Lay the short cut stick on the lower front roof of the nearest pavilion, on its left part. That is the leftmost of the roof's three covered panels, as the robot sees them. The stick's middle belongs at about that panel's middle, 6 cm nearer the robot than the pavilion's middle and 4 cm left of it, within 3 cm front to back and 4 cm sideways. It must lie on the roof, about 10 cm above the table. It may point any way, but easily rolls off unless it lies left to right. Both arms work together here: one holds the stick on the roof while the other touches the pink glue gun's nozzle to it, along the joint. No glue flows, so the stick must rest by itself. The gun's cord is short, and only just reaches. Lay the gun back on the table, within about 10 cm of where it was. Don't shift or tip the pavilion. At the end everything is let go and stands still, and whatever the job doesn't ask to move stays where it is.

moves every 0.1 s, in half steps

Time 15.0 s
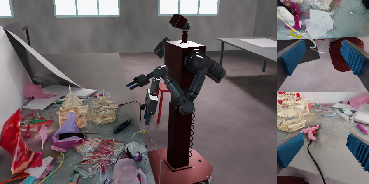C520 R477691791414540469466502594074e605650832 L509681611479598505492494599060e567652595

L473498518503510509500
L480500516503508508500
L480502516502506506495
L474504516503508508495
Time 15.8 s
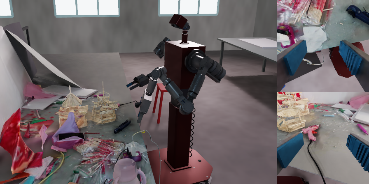C520 R477691791414540469466502594074e605650832 L499680616469595510508492599056e567652596

L481508511502506506500
L477512513503508508500
L475514513505510507500
L473514514505510507500
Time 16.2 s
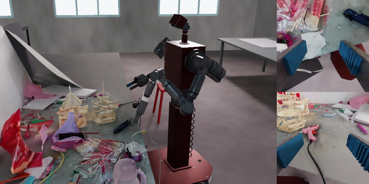C520 R477691791414540469466502594074e605650832 L494682617465593513516492598056e567653596

L473512514503508509500
L481510511503506508500
L483514511504506505500
L478518510504508505500
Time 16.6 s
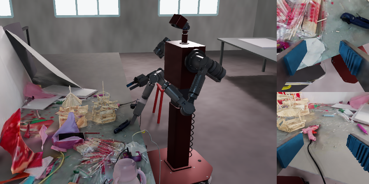C520 R477691791414540469466502594074e605650832 L490684619461591516523492597056e568654596

L476518511503508508500
L474518511503508508500
L476520511503508508500
L476518511505508507500
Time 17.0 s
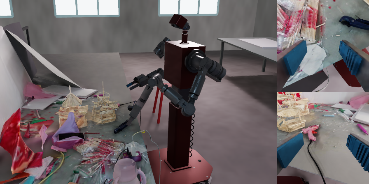C520 R477691791414540469466502594074e605650832 L486687620458589519529493595056e569655597

L484514508503506503500
L484514508503504503500
L480516509502506506500
L478518510503508508500
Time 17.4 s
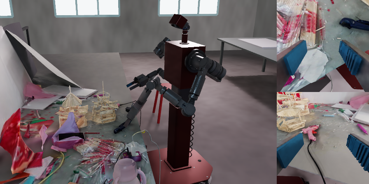C520 R477691791414540469466502594074e605650832 L481690621455587522535494593056e570656597

L476520511505508507500
L476520511504506505500
L478520510504506505500
L480518509504506505500
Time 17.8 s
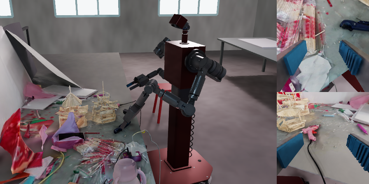C520 R477691791414540469466502594074e605650832 L477693622453585526541495591056e570657598

L478518510504506505495
L476520511503508508495
L476520511503508508500
L478520510504506505500
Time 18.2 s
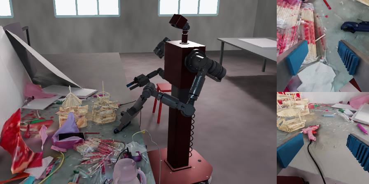C520 R477691791414540469466502594074e605650832 L472698623451582530548497588051e569657599

L478518510504506505500
L478518510504506505500
L480516509504506505500
L488512508503504503500
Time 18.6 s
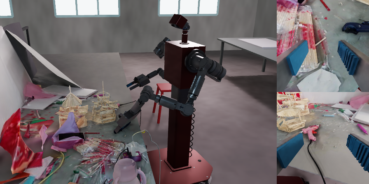C520 R477691791414540469466502594074e605650832 L468701624450580533552497585051e568657600

L488510508503502503500
L486512507501504504500
L486512507501504504500
L488512508503504503500
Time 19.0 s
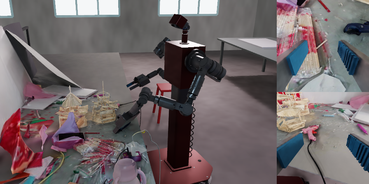C520 R477691791414540469466502594074e605650832 L466703625449579535556499583051e567657601

L488512508503504503500
L489510506
L490508508503502503500
L492508507
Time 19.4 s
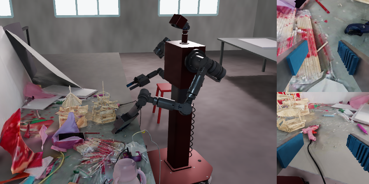C520 R477691791414540469466502594074e605650832 L464704625448577537558500581051e566657601

L494508506
L494508506503502501500
L492508507
L494506506
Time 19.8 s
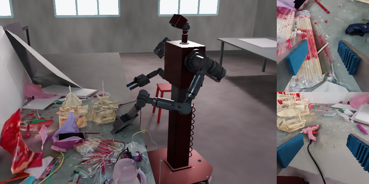C520 R477691791414540469466502594074e605650832 L462705625448577538559500581051e565656602

L496506506503500501500
L495506504
L496506506503500501500
L496506506
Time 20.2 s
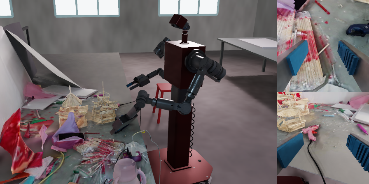C520 R477691791414540469466502594074e605650832 L461706626448576538560501580051e565656602

L496506506503500501500
L496506506
L496506506503500501500
L496506506
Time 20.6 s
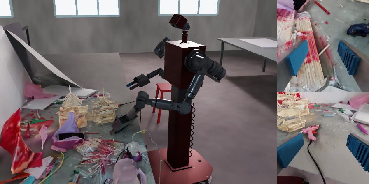C520 R477691791414540469466502594074e605650832 L461707626447575539561501579051e564656602

L496506506503502501500
L494504506
L496504506
L496504506
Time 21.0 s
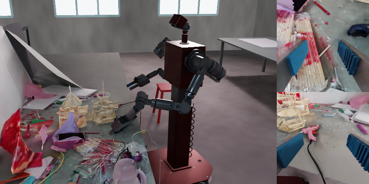C520 R477691791414540469466502594074e605650832 L460707626447575540562502579051e564655603

L498504505
L500504506
L499504504
L499504504
hold
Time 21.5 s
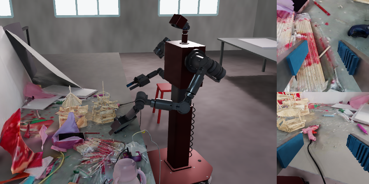C520 R477691791414540469466502594074e605650832 L459707626447575540562501579051e563655603

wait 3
R495502493e494506502
R487504477496496499500e482520509
R478504455489492498500e461538516
R470506434485488495500e442552523
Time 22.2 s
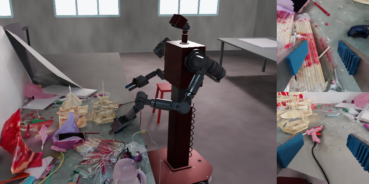C520 R474692785416540463463507593074e599655835 L459707627447575540562501579051e563655603

R466508417485482495500e422560526
R466512404488478491500e402564529
R467516401492474490500e384562531
R470522404498472488500e372552529
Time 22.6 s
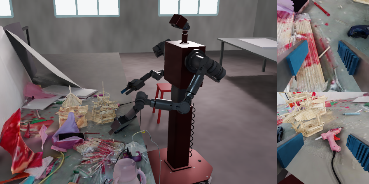C520 R468696764427542447449517584074e578667840 L459707627447575540562501579051e563655603

R474528416506472487500e363540528
R477534436514472486500e359524527
R475540460523474487500e360508525
R470542487528480488500e368494522
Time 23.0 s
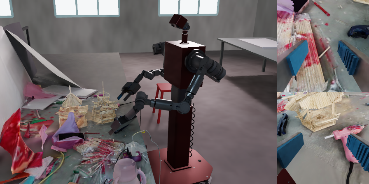C520 R463704753443556440435514575074e549672846 L459707627447575540562501579051e563655603

R465540510530486489500e382482521
R466538529530490489500e397474520
R466530542529494492500e415470518
R467522546525498493500e433470515
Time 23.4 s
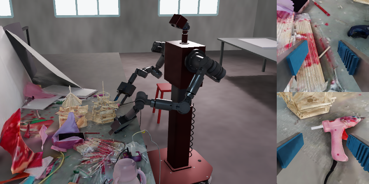C520 R456712759452572450431503572074e529667850 L459707627447575540562501579051e563655603

R476514538518500496500e453476511
R485508524510500499500e475486507
R493502509e490494501
hold
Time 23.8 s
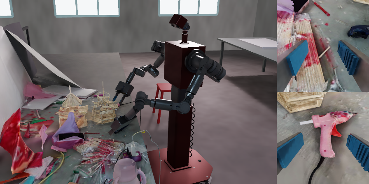C520 R454713763453576455431500572074e524664851 L459707627447575540562501579051e563655603

hold
hold
hold
R497506497500500500487 L498510505500502500483
R492510496500498500487 L496518512500504500483
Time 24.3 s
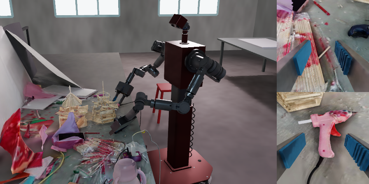C520 R453714763453576456431499572065e523664851 L459709627447575541562501578038e563656604

R492508494500496500494e476482509 L497520514500504500494
R492508496500496500489e472478512 L497518510500502500483
R493508498502498499490 L496516508500502500484
R495508498 L496516508500502500494
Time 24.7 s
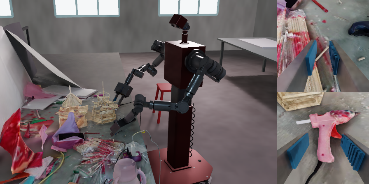C520 R452716762454577455429499571054e520661852 L459713629448575542564501577021e562656605

R495506498500498500500 L496514508
R497508499e487484511 L498512505
R499508498e487484511 L499512503
R498506501 L499512503
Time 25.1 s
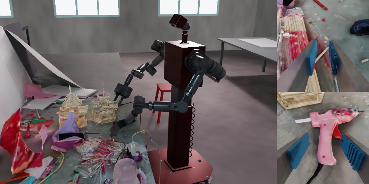C520 R452718761455577454428500570054e518660853 L458715630448575542564501577020e561656607

R498506501 L499510503
R500506500 L501508502
R499506498 L501508502
R500506500 L498506501
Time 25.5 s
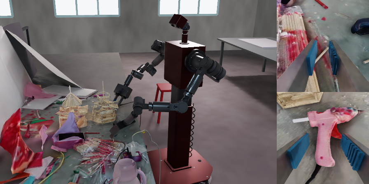C520 R451718762454576454429499570054e518660852 L458716630448575542564501577020e561656607

Re492490507 L500506500
R500504500e489488506 L500506500
R496502501 L500506500
R497502499 L501504502
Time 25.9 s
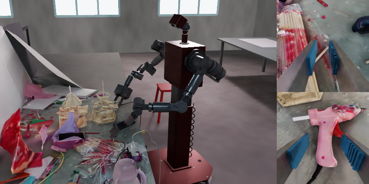C520 R451720762455577454429500570054e517659853 L458718630448575542564501577020e561656608

L500504500
R500502500 L500506500
R500504500 L500504500
L500504500
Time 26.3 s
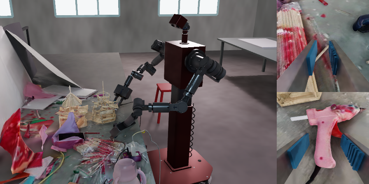C520 R451720762454576454429499570054e517659853 L458719630448575542564501577020e561656608

R500502500 L500504500
R500502500 L500506500
R500504500 L498504501
R500504500 L498504501
